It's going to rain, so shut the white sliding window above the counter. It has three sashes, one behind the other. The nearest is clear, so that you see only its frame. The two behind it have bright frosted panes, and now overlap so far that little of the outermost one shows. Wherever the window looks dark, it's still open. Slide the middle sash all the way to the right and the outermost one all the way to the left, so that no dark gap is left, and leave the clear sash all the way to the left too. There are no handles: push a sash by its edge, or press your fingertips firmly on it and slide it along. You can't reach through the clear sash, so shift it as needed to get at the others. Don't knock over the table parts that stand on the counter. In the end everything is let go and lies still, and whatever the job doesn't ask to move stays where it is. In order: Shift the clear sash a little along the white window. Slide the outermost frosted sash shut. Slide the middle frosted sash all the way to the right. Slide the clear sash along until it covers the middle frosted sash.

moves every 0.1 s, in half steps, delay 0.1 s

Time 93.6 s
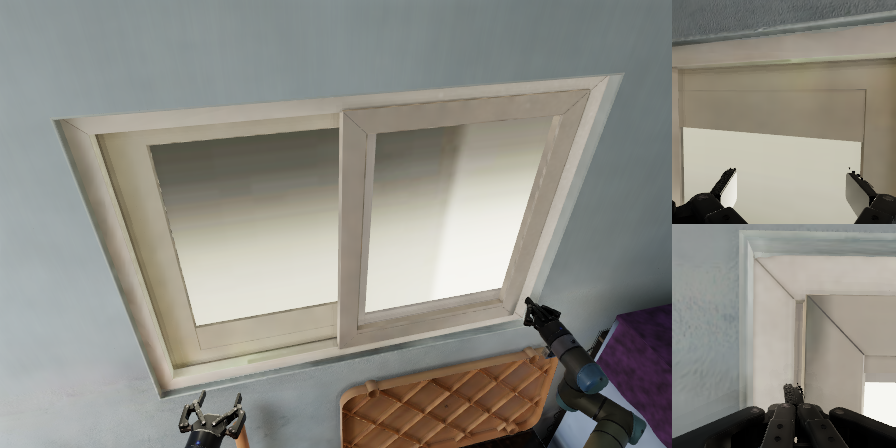C535 R659761512476500597403499476001 L432746416511500599401500511087

R490504529
R485502511
R481502502
R476502495
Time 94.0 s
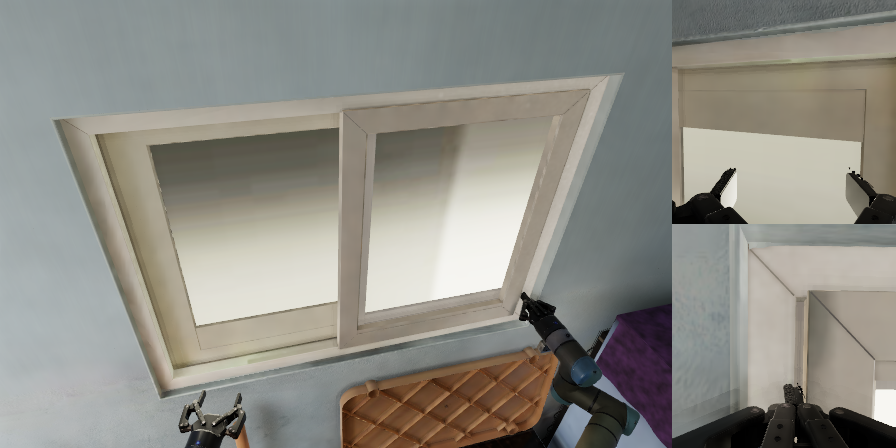C535 R658761516476500597403499476001 L432746416511500599401500511087

R471498494
R466496497
R467496499
R467496503
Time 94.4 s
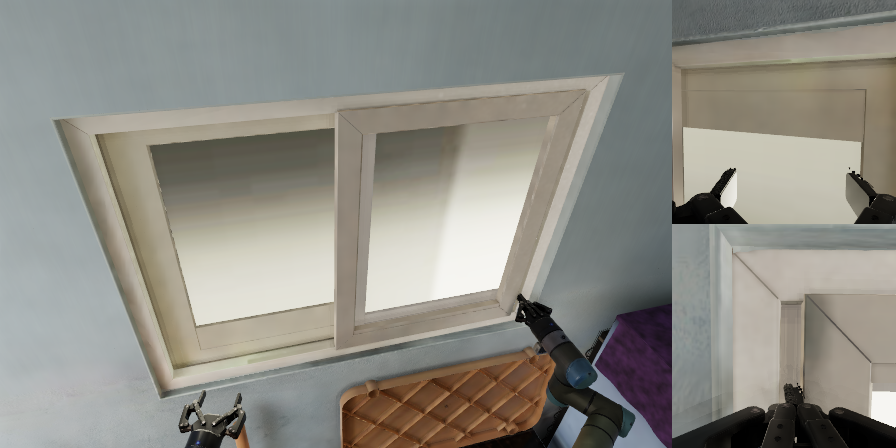C535 R654762515477500597403499477000 L432746416511500599401500511087

R466498507
R464498507
R460498504
R453498499
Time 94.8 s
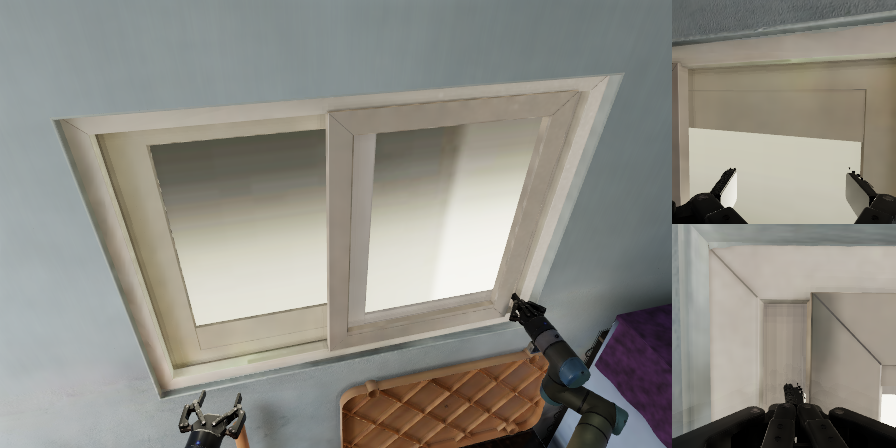C535 R649762516477500597403499477000 L432746416511500599401500511087

R446496495
R439496490
R435496487
R428496485
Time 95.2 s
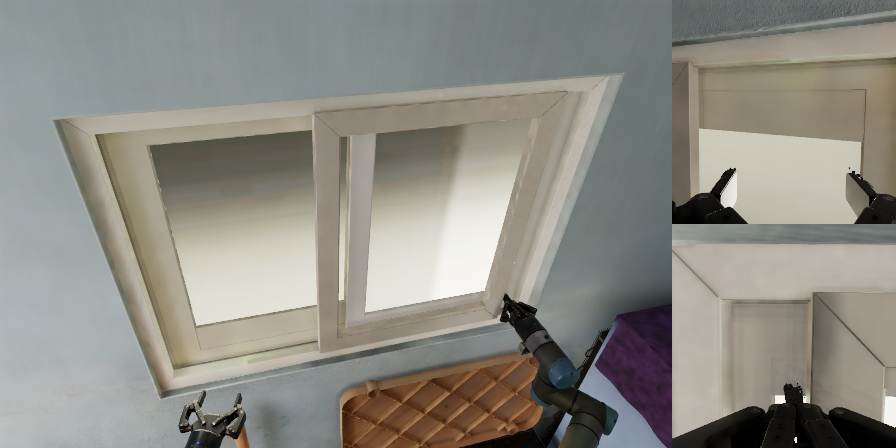C535 R641762515477500597403499477000 L432746416511500599401500511087

R426496485
R412496480
R401496476
R393496474
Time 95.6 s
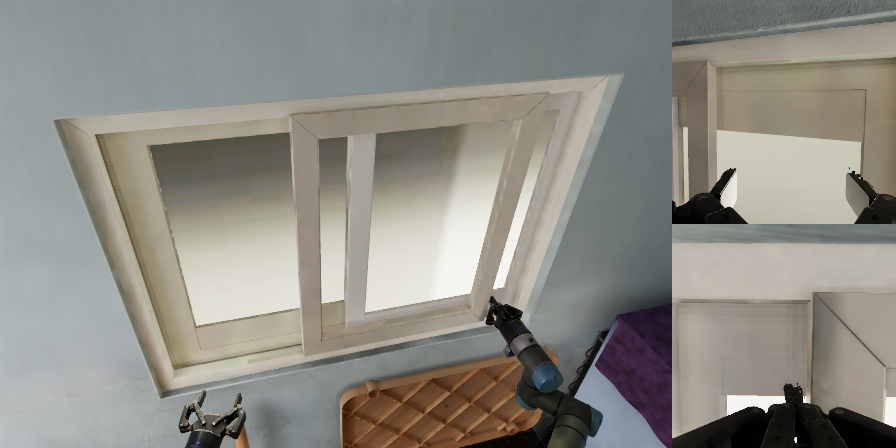C535 R630762512477500597403499477000 L432746416511500599401500511087

R393496474
R393496474
R391496474
R391496474
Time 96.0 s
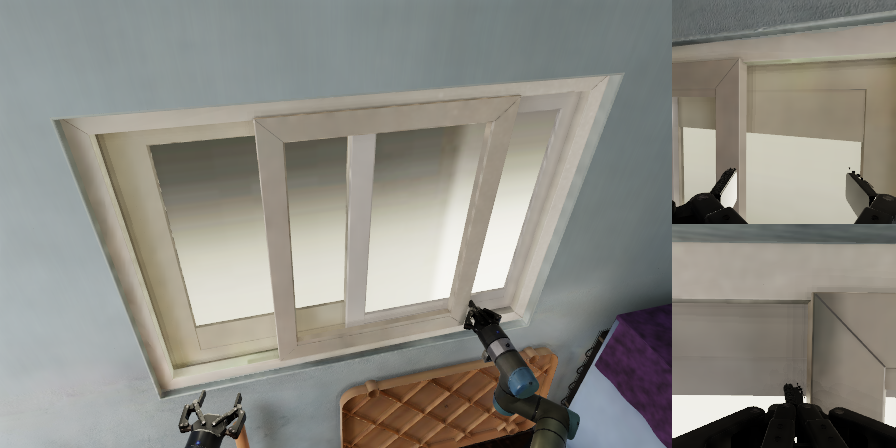C535 R610762507477500597403499477000 L432746416511500599401500511087

R391496474
R393498474
R393498474
R393498474
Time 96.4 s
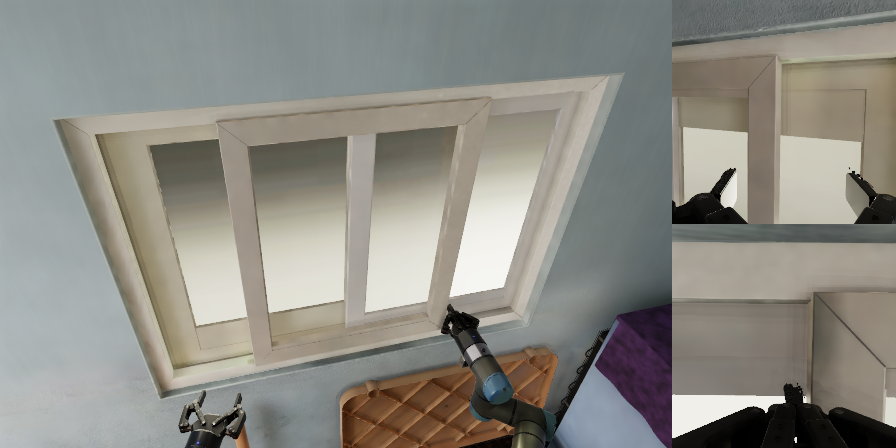C535 R591762502477500597403499477000 L432746416511500599401500511087

R391498474
R393498474
R393498474
R393498474
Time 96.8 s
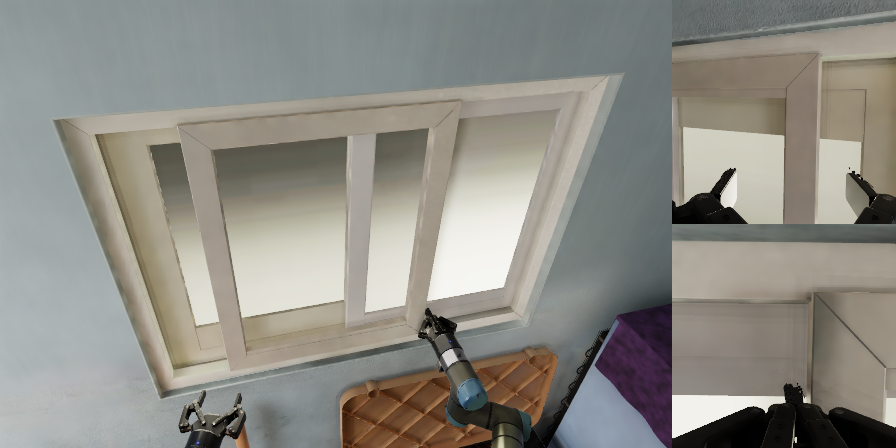C535 R573762498477500597403499477000 L432746416511500599401500511087

R393498472
R397498473
R401498474
R413498478
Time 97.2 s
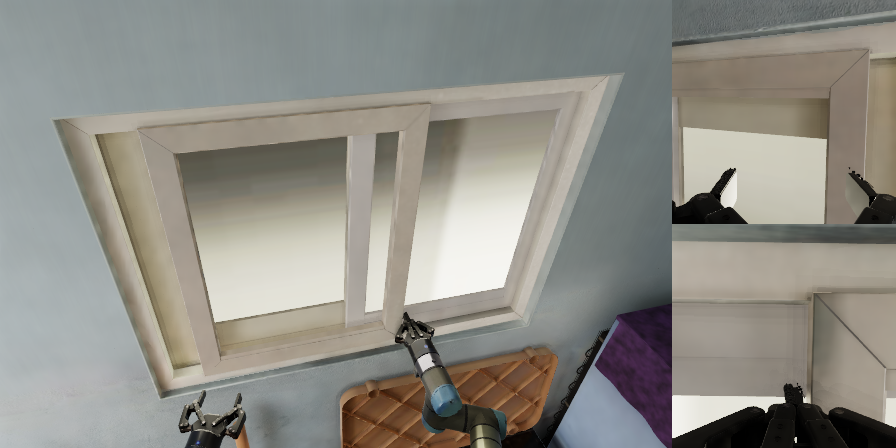C535 R555762493477500597403499477000 L432746416511500599401500511087

R420498480
R438498485
R444498486
R461498490
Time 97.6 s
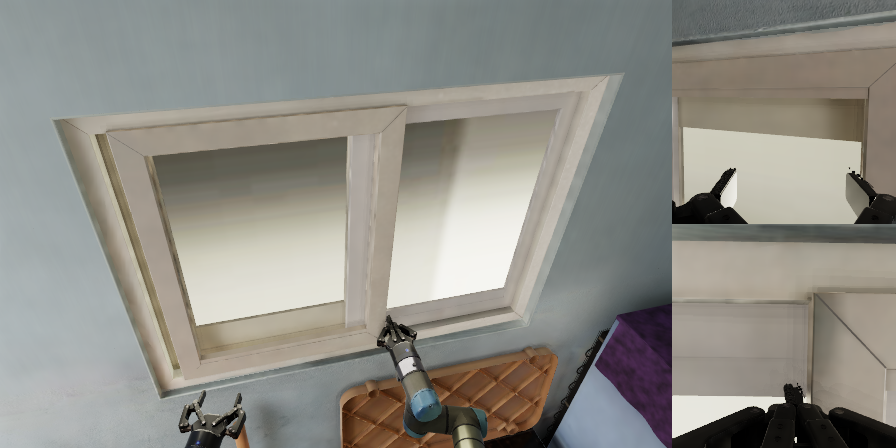C535 R542762490477500597403499477000 L432746416511500599401500511087

R471498492
R483498494
R483498494
R489498496
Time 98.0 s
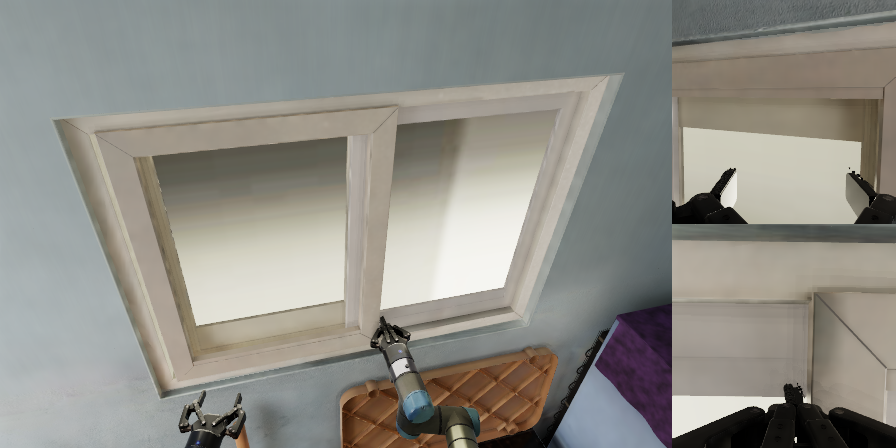C535 R538761489477500597403499477000 L432746416511500599401500511087

R493498496
R495498497
R495498497
R495498497
R494498499
R494498499
R494498499
R494498499
R494498499
R494498499
R494498499
R494498499
R500498492
R505498485
R519498467
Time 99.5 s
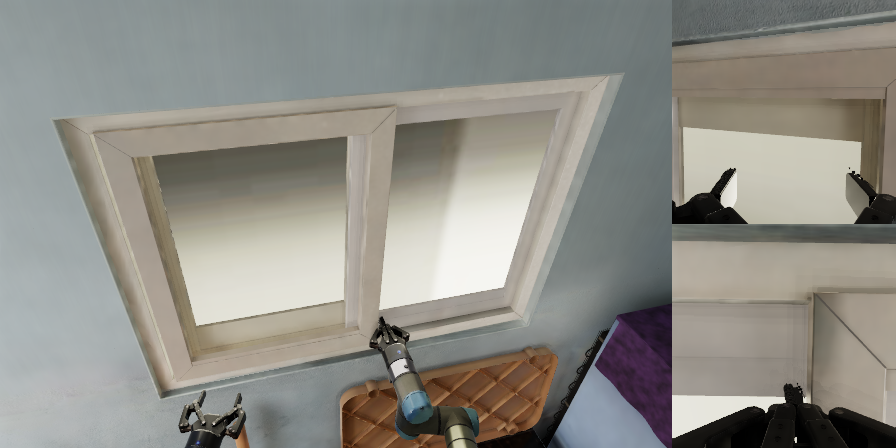C535 R538761489476500597403499476000 L432746416511500599401500511087

R529498459
R545492438502500500540
R550486426500500500540
R557478412500500500540
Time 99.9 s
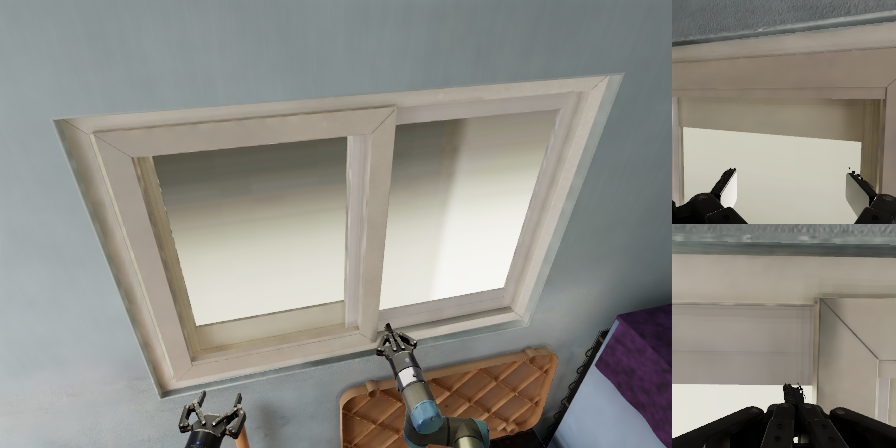C535 R543761480476500597403499476007 L432746416511500599401500511087

R557478410500500500540
R560478408500500500540
R560478408500500500540
R551480419500500500539
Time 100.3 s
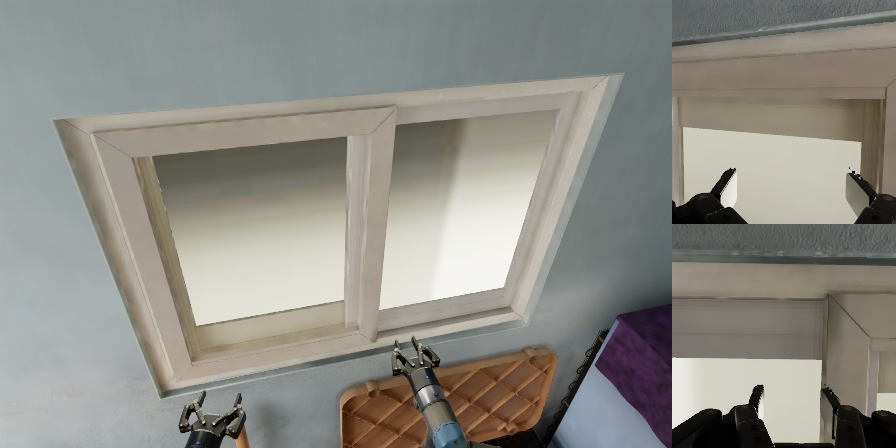C535 R553757466476499597403499476049 L432746416511500599401500511087

R543484429500500500527
R528490455500500500515
R519492469
R508498489
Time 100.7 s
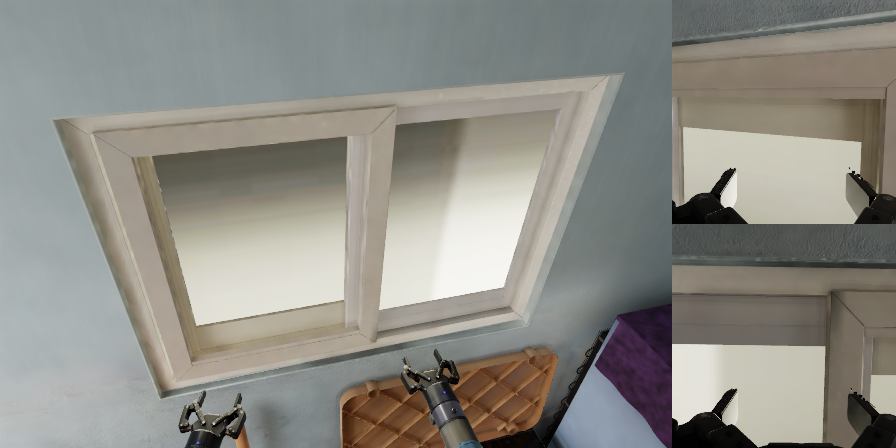C535 R561754453476499597403499476088 L432746416511500599401500511087

R506498493
R500502500
hold
hold
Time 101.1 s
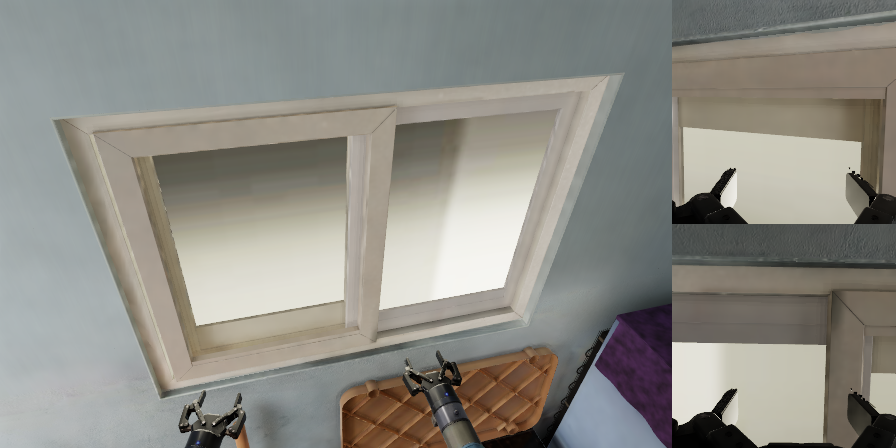C535 R562754451476499597403499476088 L432746416511500599401500511087

hold
hold
hold
hold
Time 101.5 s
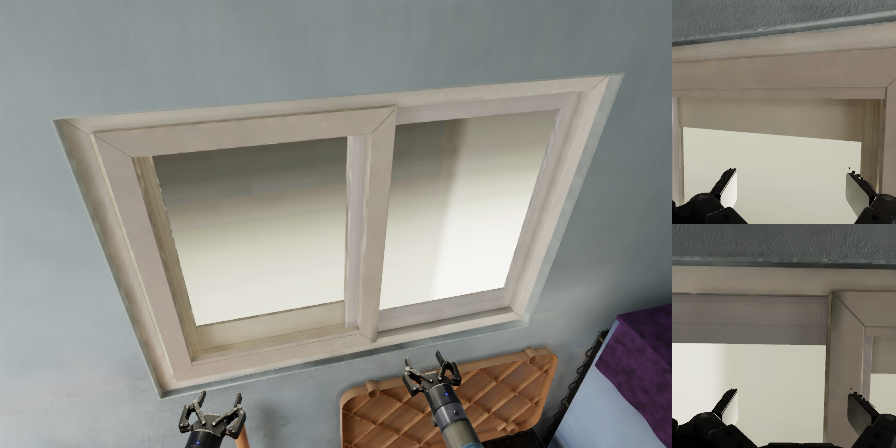C535 R562754451476499597403499476088 L432746416511500599401500511087

hold
hold
hold
hold
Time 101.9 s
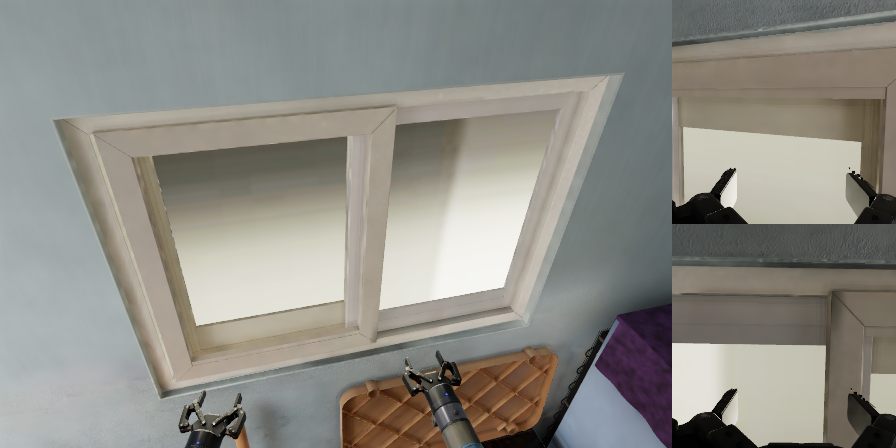C535 R562754451476499597403499476088 L432746416511500599401500511087

hold
hold
hold
hold
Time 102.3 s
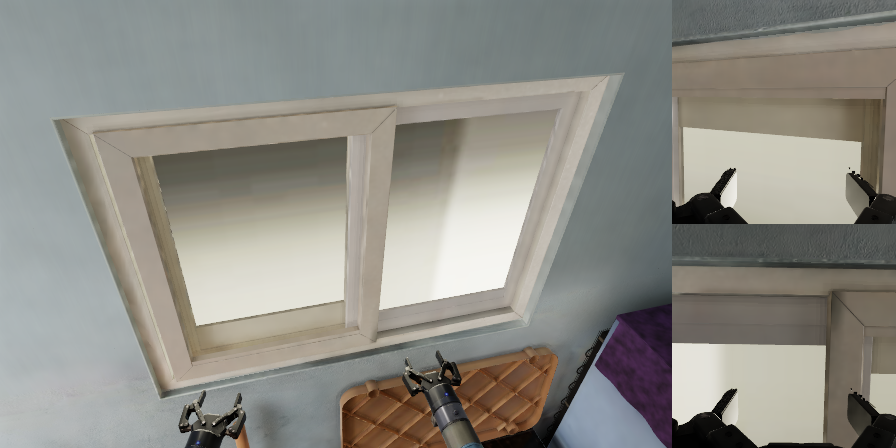C535 R562754451476499597403499476088 L432746416511500599401500511087

done
